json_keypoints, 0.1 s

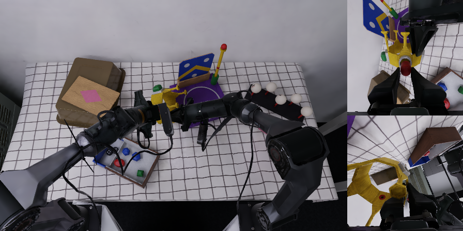R 313 4 141, 3 90 -44, -93 19 33, 5. L 314 61 185, 52 -26 -82, -86 -21 -47, 25. Camera 0 3 850, 41 -2 -91, -1 -100 1
{"right": {"points": [309.0, -103.1, 193.6, 324.4, 2.0, 136.5, 301.4, 6.8, 144.6]}, "left": {"points": [252.0, 91.7, 283.4, 294.7, 55.9, 174.6, 333.3, 65.3, 196.1]}}

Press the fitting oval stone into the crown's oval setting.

{"right": {"points": [309.0, -102.9, 193.7, 322.1, 2.7, 137.4, 303.6, 6.6, 144.0]}, "left": {"points": [255.6, 88.1, 278.2, 305.0, 53.7, 173.3, 330.7, 59.7, 187.8]}}
